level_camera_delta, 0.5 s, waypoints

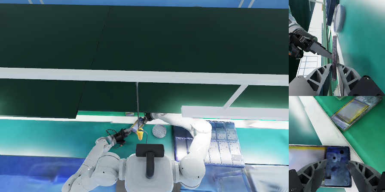R -9 1201 573, -57 81 13, 53 25 81, 44. L -103 1184 479, 79 24 56, -15 97 -21, 8. Camera 1244, 0 82 57, 100 0 0

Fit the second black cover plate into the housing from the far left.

R500500500500500500515 L500499500500500500492
